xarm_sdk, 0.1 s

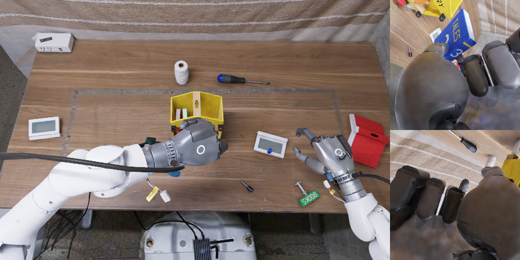R 462 -287 197, 58 46 -68, -80 16 -58, 30, tips -36 -145 233, -32 -180 233, -14 -149 134, 6 -152 126, 27 -156 120. L 404 -15 329, 60 -17 -79, 24 -90 37, 14, tips -38 154 229, -38 175 228, -9 137 133, 10 139 129, 36 142 125. Camera 108 25 1037, 43 -1 -90, -1 -100 0
right.set_servo_cartesian([461.9, -287.2, 197.1, -139.6, 27.5, -80.0])
right.set_gripper_position(271)
right.move_thumb(-35.9, -145.1, 233.0)
right.move_index(-32.0, -180.4, 232.8)
right.move_middle(-14.3, -149.0, 134.5)
right.move_ring(6.0, -151.6, 125.5)
right.move_little(26.7, -155.6, 120.2)
left.set_servo_cartesian([404.0, -15.2, 329.0, 154.5, -29.5, 28.3])
left.set_gripper_position(129)
left.move_thumb(-37.5, 154.2, 228.7)
left.move_index(-38.1, 175.0, 228.3)
left.move_middle(-9.1, 137.4, 132.6)
left.move_ring(10.2, 139.4, 129.0)
left.move_little(36.1, 142.0, 125.5)

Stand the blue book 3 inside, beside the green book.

right.set_servo_cartesian([452.9, -296.7, 212.6, -142.7, 18.3, -82.1])
right.set_gripper_position(294)
right.move_thumb(-35.9, -145.4, 233.0)
right.move_index(-31.9, -180.1, 232.6)
left.set_servo_cartesian([408.9, -6.8, 294.0, 156.5, -38.6, 25.7])
left.set_gripper_position(0)
left.move_index(-38.1, 175.0, 228.2)
left.move_middle(-9.1, 137.5, 132.5)
left.move_little(36.1, 142.1, 125.4)
